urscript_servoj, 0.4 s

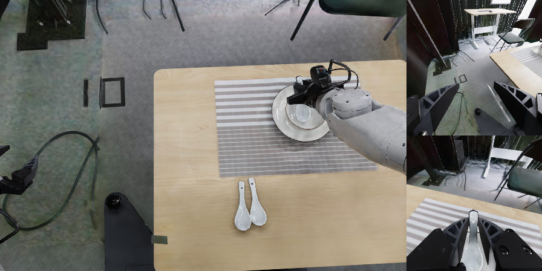R joints -44 -48 -3 -55 81 3 -4, 547 -274 103, 67 17 -72, 25 -97 0, 16. L joints 99 -85 -142 -95 25 14 -78, 350 416 229, 74 -30 -61, -37 -93 2, 80. Camera 109 16 1033, 32 -1 -95, -5 -100 0
servoj([-0.7671, -0.8391, -0.0437, -0.9667, 1.4130, 0.0502, -0.0733]) # right
rq_move(205) # right
servoj([1.7201, -1.4760, -2.4728, -1.6510, 0.4444, 0.2429, -1.3639]) # left
rq_move(0) # left

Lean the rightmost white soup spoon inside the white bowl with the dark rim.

servoj([-0.7738, -0.8481, -0.0423, -0.9546, 1.4123, 0.0418, -0.0689]) # right
rq_move(255) # right
